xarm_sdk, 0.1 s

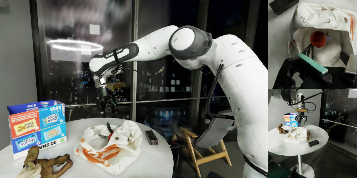R 642 92 174, -22 -10 -97, -41 91 0, 86. Camera 7 468 429, 75 -65 -13, -66 -75 2
arm.set_servo_cartesian([642.1, 92.4, 174.2, -179.8, -13.9, -155.8])
arm.set_gripper_position(838)

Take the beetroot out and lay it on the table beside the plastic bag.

arm.set_servo_cartesian([640.0, 91.4, 167.4, -180.2, -14.0, -155.6])
arm.set_gripper_position(837)
